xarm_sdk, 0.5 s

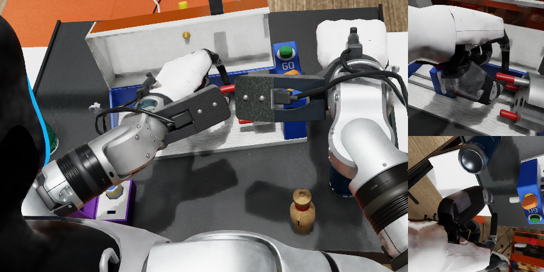R 367 -218 175, 30 12 -95, 95 0 30, 20, tips 11 87 182, 0 122 181, -11 83 117, -28 85 117, -46 87 119. L 415 -73 88, 34 -51 -79, -94 -14 -31, 10, tips 6 -89 180, -4 -117 177, -16 -83 118, -33 -83 117, -51 -87 118. Camera -117 -199 740, 55 19 -81, 11 -98 -16
right.set_servo_cartesian([367.0, -218.4, 174.9, 162.1, -6.3, 91.9])
right.set_gripper_position(178)
right.move_thumb(10.5, 86.6, 181.8)
right.move_index(-0.2, 121.9, 181.4)
right.move_middle(-10.7, 82.5, 116.6)
right.move_ring(-28.0, 84.6, 116.9)
right.move_little(-46.0, 87.2, 119.1)
left.set_servo_cartesian([414.7, -73.3, 87.8, -158.8, -31.9, -92.9])
left.set_gripper_position(83)
left.move_thumb(6.0, -89.2, 180.5)
left.move_index(-4.0, -117.1, 177.0)
left.move_middle(-15.6, -83.4, 117.7)
left.move_ring(-33.0, -83.3, 116.9)
left.move_little(-50.8, -87.1, 117.9)

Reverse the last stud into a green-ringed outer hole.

right.set_servo_cartesian([366.9, -218.4, 174.7, 162.2, -6.4, 91.9])
right.set_gripper_position(234)
right.move_thumb(10.5, 87.4, 181.5)
right.move_index(-0.2, 121.0, 181.2)
right.move_middle(-10.7, 82.6, 116.5)
left.set_servo_cartesian([417.2, -88.9, 87.9, -158.7, -32.1, -93.1])
left.set_gripper_position(0)
left.move_thumb(6.0, -88.9, 180.6)
left.move_ring(-33.0, -83.3, 116.8)
